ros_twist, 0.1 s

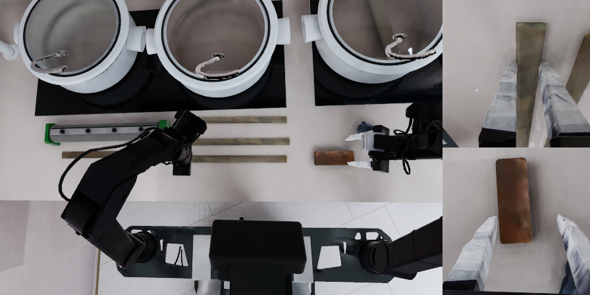R 264 -252 59, 5 70 -71, 100 -8 -1, 61. L 247 189 12, 1 0 -100, 100 1 1, 21. Camera 149 -2 851, 15 11 -98, 2 -99 -11

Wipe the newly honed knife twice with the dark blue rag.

right_twist: {linear: {x: 0.112, y: -0.180, z: 0.003}, angular: {x: 0.03, y: 0.02, z: -0.76}}
right_gripper: {position: 0.063}
left_twist: {linear: {x: 0.000, y: 0.000, z: 0.000}, angular: {x: 0.00, y: 0.00, z: 0.00}}
left_gripper: {position: 0.000}
